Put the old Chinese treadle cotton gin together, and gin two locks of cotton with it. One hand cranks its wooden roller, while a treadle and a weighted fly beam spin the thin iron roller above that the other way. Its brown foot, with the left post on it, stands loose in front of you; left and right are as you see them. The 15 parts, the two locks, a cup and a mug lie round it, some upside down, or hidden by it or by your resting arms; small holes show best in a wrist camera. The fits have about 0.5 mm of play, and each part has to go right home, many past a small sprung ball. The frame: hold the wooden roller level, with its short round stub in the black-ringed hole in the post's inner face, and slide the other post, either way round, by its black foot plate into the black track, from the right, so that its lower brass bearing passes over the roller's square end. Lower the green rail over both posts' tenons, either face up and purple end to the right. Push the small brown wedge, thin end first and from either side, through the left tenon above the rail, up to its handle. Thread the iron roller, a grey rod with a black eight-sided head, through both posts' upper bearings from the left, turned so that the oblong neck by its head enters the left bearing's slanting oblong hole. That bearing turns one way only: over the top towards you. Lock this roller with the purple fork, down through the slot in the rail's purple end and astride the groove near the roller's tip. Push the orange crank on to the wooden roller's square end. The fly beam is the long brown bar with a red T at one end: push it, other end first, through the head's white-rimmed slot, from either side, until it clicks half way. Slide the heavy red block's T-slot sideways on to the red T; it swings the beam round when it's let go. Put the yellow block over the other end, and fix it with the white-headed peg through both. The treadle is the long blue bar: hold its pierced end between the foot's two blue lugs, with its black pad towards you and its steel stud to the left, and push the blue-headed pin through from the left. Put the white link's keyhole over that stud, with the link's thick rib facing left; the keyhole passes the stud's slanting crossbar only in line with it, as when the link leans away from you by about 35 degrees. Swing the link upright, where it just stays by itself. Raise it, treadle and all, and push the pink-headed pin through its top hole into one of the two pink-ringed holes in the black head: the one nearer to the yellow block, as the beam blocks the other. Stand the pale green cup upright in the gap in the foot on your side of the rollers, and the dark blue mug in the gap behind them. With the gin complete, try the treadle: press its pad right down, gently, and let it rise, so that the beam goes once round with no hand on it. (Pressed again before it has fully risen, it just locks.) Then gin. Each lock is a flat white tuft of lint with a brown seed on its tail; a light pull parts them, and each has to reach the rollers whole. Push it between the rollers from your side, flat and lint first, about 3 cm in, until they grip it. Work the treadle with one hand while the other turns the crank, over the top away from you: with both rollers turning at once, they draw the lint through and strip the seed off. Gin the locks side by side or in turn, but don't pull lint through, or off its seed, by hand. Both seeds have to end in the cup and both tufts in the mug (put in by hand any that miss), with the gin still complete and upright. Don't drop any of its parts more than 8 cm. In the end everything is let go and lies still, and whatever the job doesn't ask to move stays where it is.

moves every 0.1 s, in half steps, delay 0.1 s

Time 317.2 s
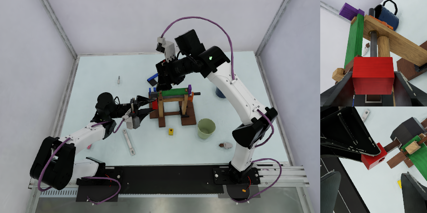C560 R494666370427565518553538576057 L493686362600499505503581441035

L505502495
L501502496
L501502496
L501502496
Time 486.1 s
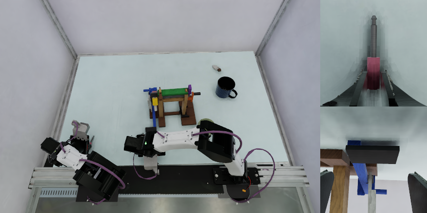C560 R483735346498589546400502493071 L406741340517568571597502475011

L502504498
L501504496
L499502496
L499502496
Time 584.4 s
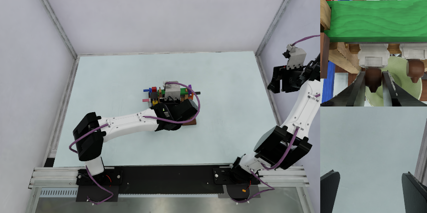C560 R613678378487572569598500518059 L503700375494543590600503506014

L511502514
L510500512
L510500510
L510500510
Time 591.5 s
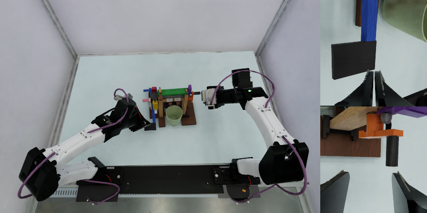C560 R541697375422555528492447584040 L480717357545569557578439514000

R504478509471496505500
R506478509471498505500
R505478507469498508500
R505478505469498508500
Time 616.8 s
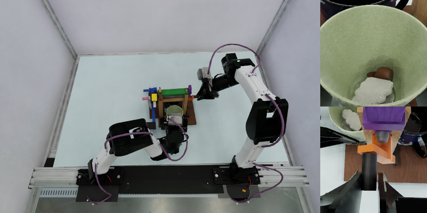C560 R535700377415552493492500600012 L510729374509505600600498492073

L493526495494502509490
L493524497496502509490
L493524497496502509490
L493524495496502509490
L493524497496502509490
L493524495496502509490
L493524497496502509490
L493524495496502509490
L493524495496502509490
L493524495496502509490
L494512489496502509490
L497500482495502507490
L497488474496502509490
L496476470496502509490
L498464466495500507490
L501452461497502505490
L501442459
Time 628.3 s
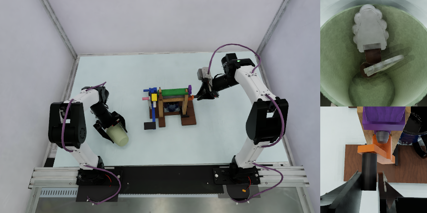C560 R535700377415552493492500600012 L443734343530590468573500568073

L504480497471504473490
L505482493478504480490
L507486493483502487490
L508488490488502492490
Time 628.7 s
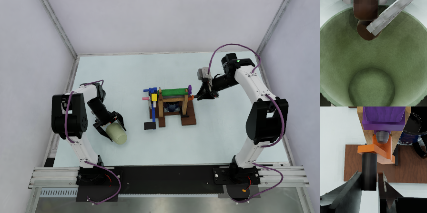C560 R535700377415552493492500600012 L442733344537584460575499567073

L509488492491500494490
L509488492489500494490
L509488492489500494490
L509488492491498496490
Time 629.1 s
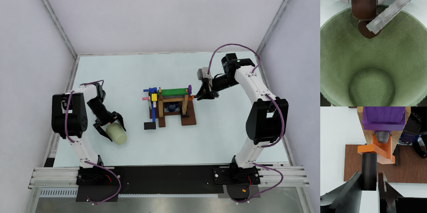C560 R535700377415552493492500600012 L443733343537583458575499566073

L507488493493498497490
L505490495
L504492497
L502494500
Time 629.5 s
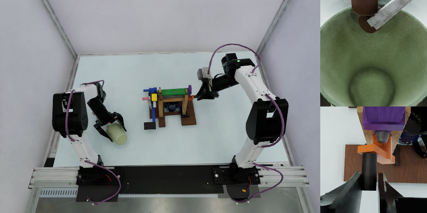C560 R535700377415552493492500600012 L443732342539581456575500567073

hold
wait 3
L505500495
L512498490500500500490
L517498483
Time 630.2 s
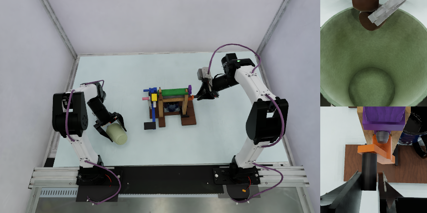C560 R535700377415552493492500600012 L444732342539581456574501567073

L520498476500500498490
L521500472
L521502472500500498490
L517504481
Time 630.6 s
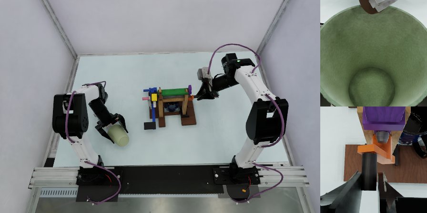C560 R535700377415552493492500600012 L446731340539580455575501566073

L515504483
L514506485502498498490
L513506483
L513506483
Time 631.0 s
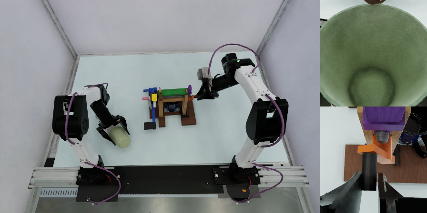C560 R535700377415552493492500600012 L448730337540579453575501566073

L516508485
L516508485
L512508490
L507508493
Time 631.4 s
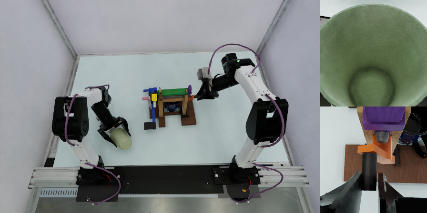C560 R535700377415552493492500600012 L450730335540578453575501566073

L504508497
L503510495
L501508496
L501508496
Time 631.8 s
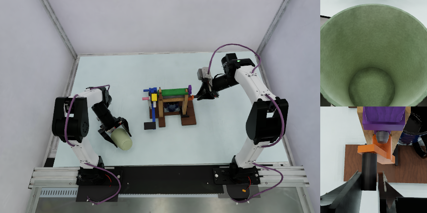C560 R535700377415552493492500600012 L450730335540579453575501566073

L502506498
L502506502
L502504502
hold
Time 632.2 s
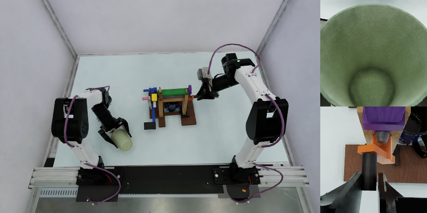C560 R535700377415552493492500600012 L451731335541579455574500567073

hold
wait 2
L500480498
L500462498
L500442500
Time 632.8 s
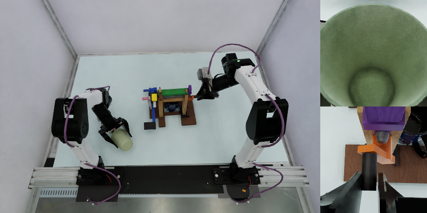C560 R535700377415552493492500600012 L451731335541580455574499567073

L501426504
L509408517509506504490
L518396521516512509490
L532402508519522517490
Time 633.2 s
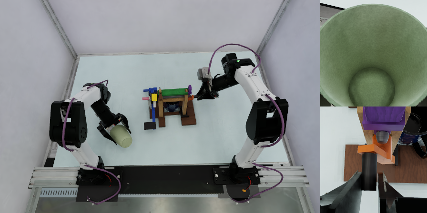C560 R535700377415552493492500600012 L452720338540582460576495565073

L537414491521528525490
L535442471518530531490
L530460466519530537490
L527474471523528538490
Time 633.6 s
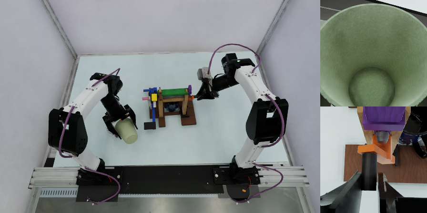C560 R535700377415552493492500600012 L461709336526590465587494550073

L524480475529528537490
L523486481535526534490
L522488486539526533490
L523488494544524528490
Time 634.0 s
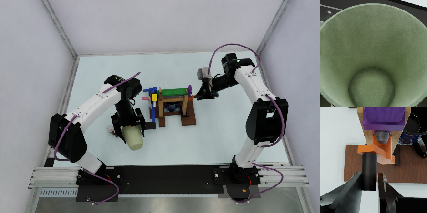C560 R535700377415552493492500600012 L467707329507596474595502532073

L527488501548524526490
L526488509551522521490
L530488517556522516490
L533484526559522511490
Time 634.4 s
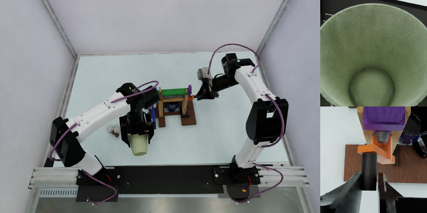C560 R535700377415552493492500600012 L472705325495599490598507516073

L539480533562522507490
L545476545563520500490
L550474552565520498490
L554470561566518496490
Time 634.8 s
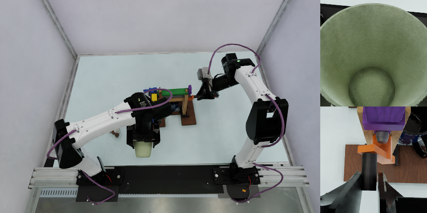C560 R535700377415552493492500600012 L477704324492599512600508503073

L559466568568520493490
L567466575568518492490
L572468580568518493490
L579468585570516493490
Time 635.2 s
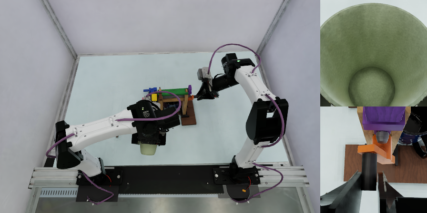C560 R535700377415552493492500600012 L484700328497593536599506492073

L585468588572518491490
L590468591573516490490
L595466594575516488490
L599470596573514488490
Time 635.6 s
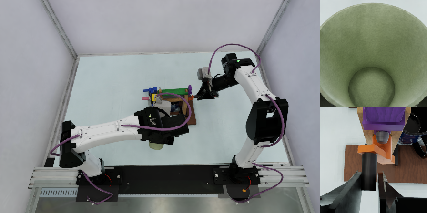C560 R535700377415552493492500600012 L494698335504582557598506483073

L599472596573512488490
L592480589569506489490
L584486582567504490490
L577490575563500488490
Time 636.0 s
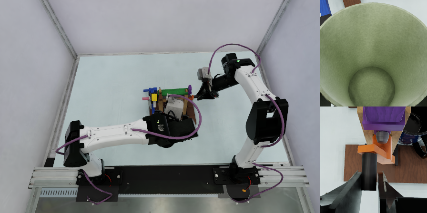C560 R535700377415552493492500600012 L504697343512568572597507478073

L570488570561498487490
L563488566556494485490
L558488560554492484490
L551490556550490483490
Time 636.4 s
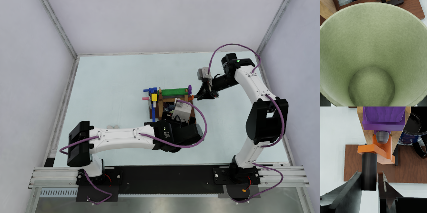C560 R535700377415552493492500600012 L513700349517551584596508475073

L542492551548490483490
L535492548546488483490
L529492547543486482490
L524494544539484483490
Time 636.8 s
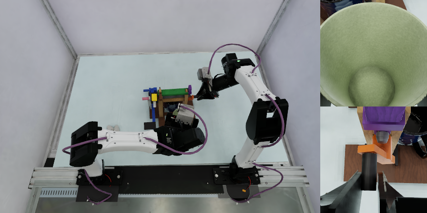C560 R535700377415552493492500600012 L517704353520539590597508475073

L518494543538482483490
L512494541533482482490
L505496540531480482490
L499498539529480482490
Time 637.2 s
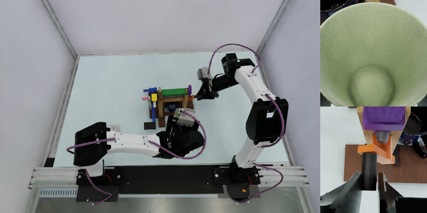C560 R535700377415552493492500600012 L519708356520529593597506477073

L497498539528480485490
L496492533524482485490
L495482529520482488490
L495474527516482489490
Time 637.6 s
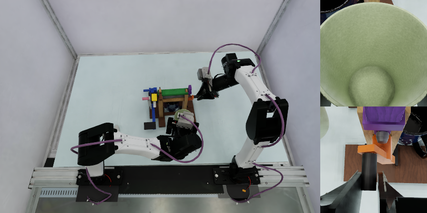C560 R535700377415552493492500600012 L519711357520523595597505478073

L493474526515482491490
L492480524513484494490
L492480524513484494490
L491482520511484494490
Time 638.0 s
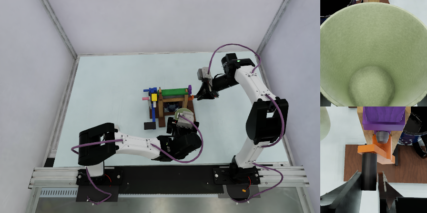C560 R535700377415552493492500600012 L519709359519521596598504480073

L492484514509488494490
L497486507505492495490
L501488504503496495490
L502492502
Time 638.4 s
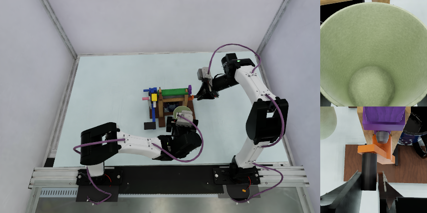C560 R535700377415552493492500600012 L518708360514516598599503486073

L504496501
L506496499
L504498499
hold
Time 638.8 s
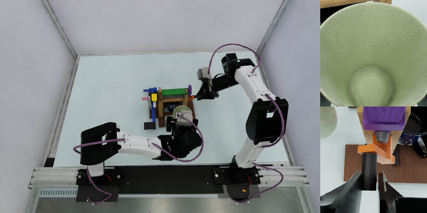C560 R535700377415552493492500600012 L518707361513516598599502486073

hold
L502504500
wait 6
L496512503500500500490
L495520507504500497490
L492528512506498497490
L486534515507498495490
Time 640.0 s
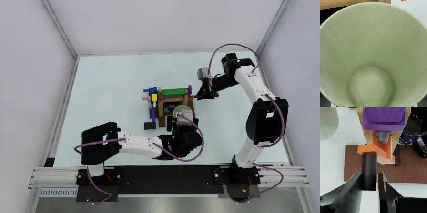C560 R535700377415552493492500600012 L518708362513515598599501487073

L482536513506496497490
L483532515507496495490
L484526515507496495490
L483526515507498495490
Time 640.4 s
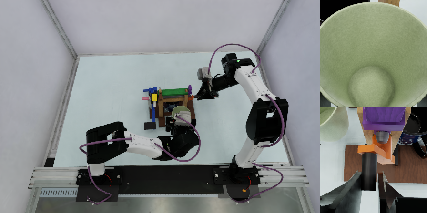C560 R535700377415552493492500600012 L516714364512513599599501488073

L479528516507498495490
L479528516507498495490
L481528518505498495490
L483528517505498495490
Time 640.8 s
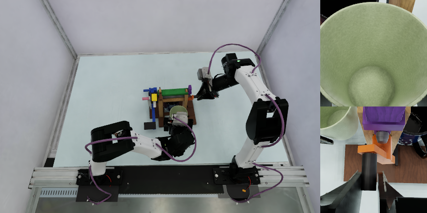C560 R535700377415552493492500600012 L514718367509510599600501491073

L483530519505500495490
L481532520505502495490
L483532517503504495490
L487526517503504495490
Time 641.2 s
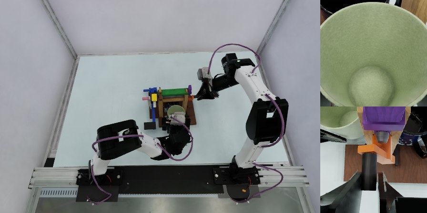C560 R535700377415552493492500600012 L511723370507509599600500493073

L493512507503504495490
L498506500503504495490
L497502496502506498490
L497502494
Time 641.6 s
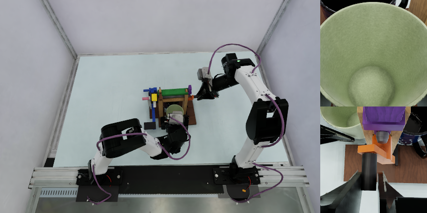C560 R535700377415552493492500600012 L511724373507507599600499493073

L495504495
L493506493
L495504495
hold
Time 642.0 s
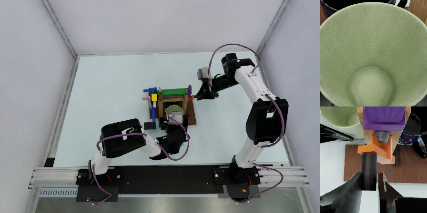C560 R535700377415552493492500600012 L510726372509508599600500491073

L502494500
L502496500
hold
hold
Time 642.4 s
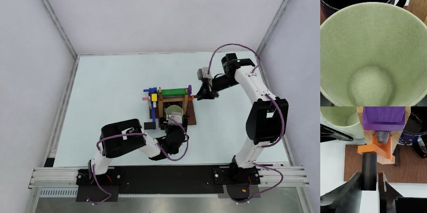C560 R535700377415552493492500600012 L510725372510507599600499490073

L498502502496498499490
L499506506492498499490
L498512511488500500490
L499510514486500499490
L503504514487498496490
